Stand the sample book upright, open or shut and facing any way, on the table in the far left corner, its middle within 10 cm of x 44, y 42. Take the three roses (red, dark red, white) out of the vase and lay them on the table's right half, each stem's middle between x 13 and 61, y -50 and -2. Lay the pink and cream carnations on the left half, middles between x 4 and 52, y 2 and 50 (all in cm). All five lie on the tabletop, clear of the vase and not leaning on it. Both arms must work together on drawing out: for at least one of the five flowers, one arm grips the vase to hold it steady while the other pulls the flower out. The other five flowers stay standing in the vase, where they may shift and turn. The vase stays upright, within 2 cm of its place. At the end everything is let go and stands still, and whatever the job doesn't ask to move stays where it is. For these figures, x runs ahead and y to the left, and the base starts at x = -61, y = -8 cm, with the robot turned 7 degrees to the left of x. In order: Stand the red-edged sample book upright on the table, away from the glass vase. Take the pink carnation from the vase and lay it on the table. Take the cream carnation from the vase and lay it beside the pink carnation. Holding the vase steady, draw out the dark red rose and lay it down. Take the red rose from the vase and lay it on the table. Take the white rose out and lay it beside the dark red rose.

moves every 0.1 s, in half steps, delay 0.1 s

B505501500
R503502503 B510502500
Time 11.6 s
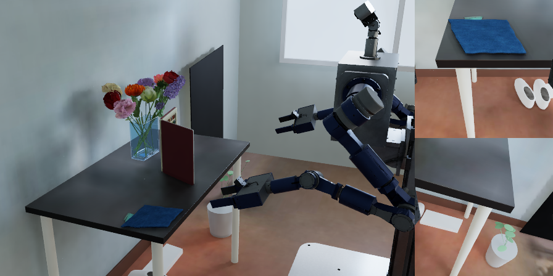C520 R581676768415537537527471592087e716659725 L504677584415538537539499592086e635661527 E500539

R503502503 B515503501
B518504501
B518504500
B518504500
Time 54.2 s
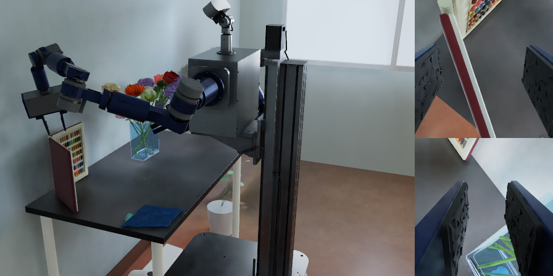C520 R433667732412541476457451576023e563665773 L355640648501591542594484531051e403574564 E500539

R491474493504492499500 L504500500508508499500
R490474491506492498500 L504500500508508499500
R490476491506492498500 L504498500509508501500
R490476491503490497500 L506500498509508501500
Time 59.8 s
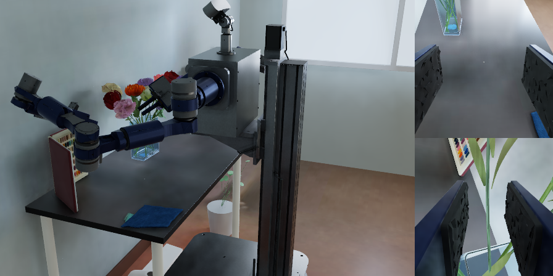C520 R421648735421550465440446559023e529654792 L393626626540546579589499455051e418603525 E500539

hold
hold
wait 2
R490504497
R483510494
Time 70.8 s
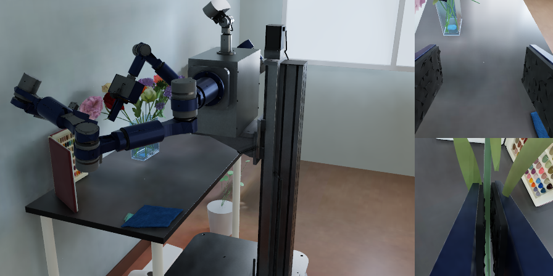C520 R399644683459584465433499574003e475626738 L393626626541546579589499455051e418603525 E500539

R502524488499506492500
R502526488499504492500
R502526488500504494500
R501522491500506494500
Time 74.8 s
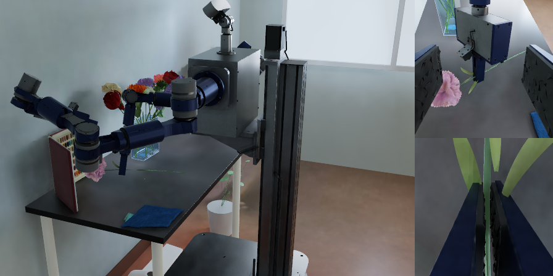C520 R410694665486596475484523596003e482632718 L393626626541546579589499455051e418603525 E500539

R505524496501504497500
R505522496501504497500
R503518497
R503516497499502498500
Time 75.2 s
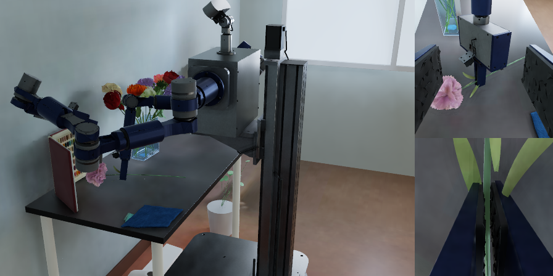C520 R411699664487596476487523596003e483632718 L393626626541546579589499455051e418603525 E500539

R504512499
R502510499499502498500
R500512500
R499512498
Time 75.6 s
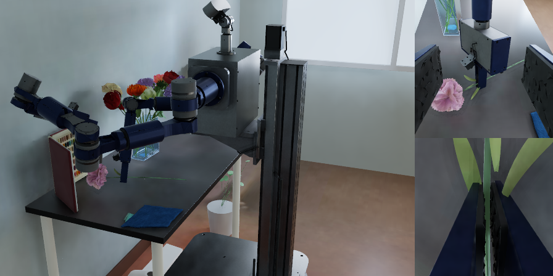C520 R411702664488596475488523597003e483633718 L393626626541546579589499455051e418603525 E500539

R501510497
R502508499
R500508500
R500510500
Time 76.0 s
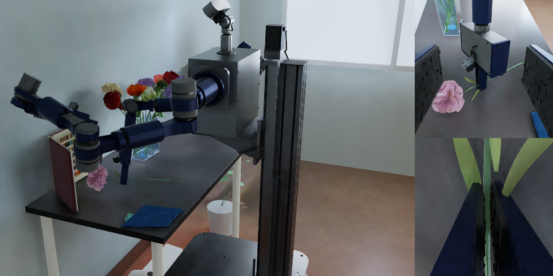C520 R411703664488596475489523597003e483633717 L393626626541546579589499455051e418603525 E500539

R500510500500502500500
R500508500
R500508500
R500508500
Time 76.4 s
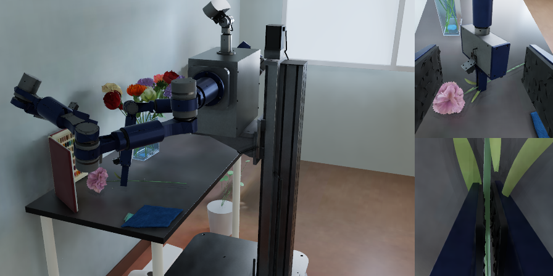C520 R412705664488596475489523597003e483633717 L393626626541546579589499455051e418603525 E500539

R502508499
R500508500
R500508500501502497500
R500508500
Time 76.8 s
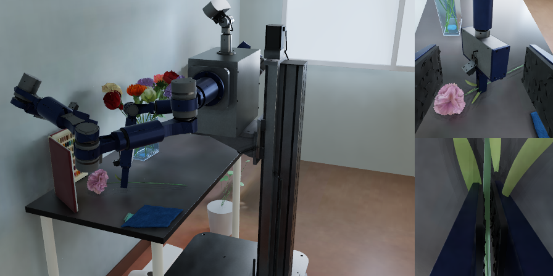C520 R412708664489596476490523597003e483633717 L393626626541546579589499455051e418603525 E500539

R499504498500500500516
R499500498500500500516
R500500500500500500505
hold
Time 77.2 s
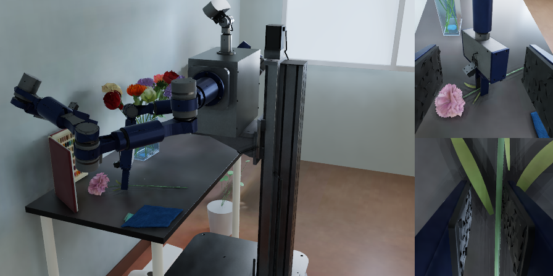C520 R412708664489596476490523597019e483632717 L393626626541546579589499455051e418603525 E500539

hold
hold
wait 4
R501488504
R502476506
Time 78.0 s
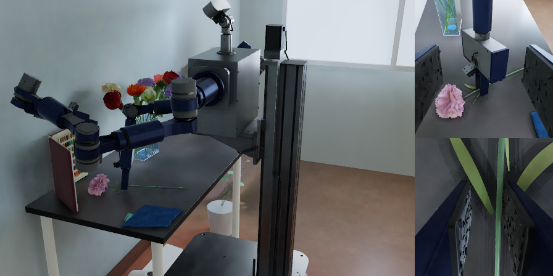C520 R412706664489596476490523597019e483633717 L393626626541546579589499455051e418603525 E500539

R504474505
R501486504
R502486506
R503478507
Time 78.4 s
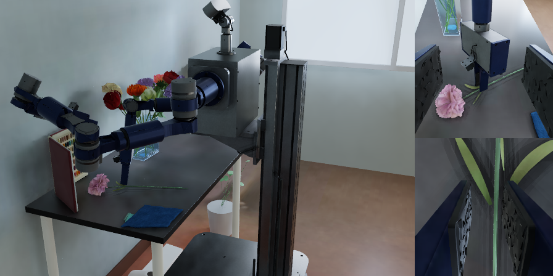C520 R412702665489596476490523597019e483633718 L393626626541546579589499455051e418603525 E500539

R502474506
R504474505
R503474507
R502486506
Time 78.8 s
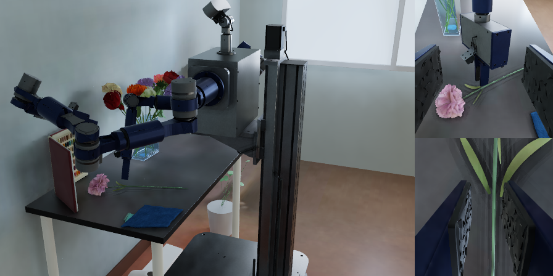C520 R413697666489596475490524597019e484634719 L393626626541546579589499455051e418603525 E500539

R499488509501500504500
R495482515502500506500
R494482517504500505500
R495482519504500505500
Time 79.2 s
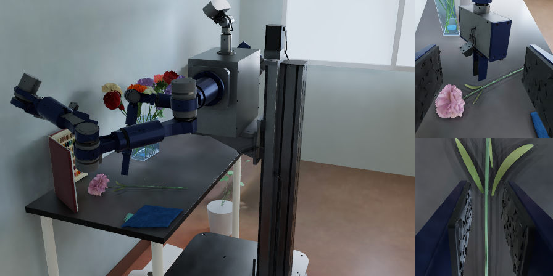C520 R412692669485596477490521597019e484635720 L393626626541546579589499455051e418603525 E500539

R496480517504500505500
R495482519505500507500
R492484523506500509500
R492486523506500509500
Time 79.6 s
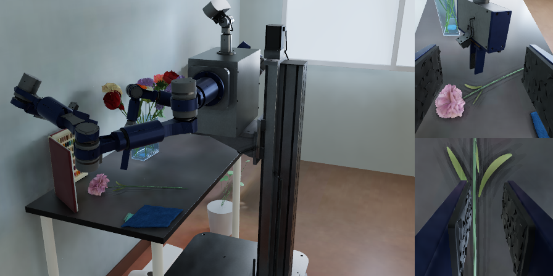C520 R411688674480596481488517598019e484637722 L393626626541546579589499455051e418603525 E500539

R494486522505500507500
R494486522505500507500
R492486523506500509500
R492484523506500509500
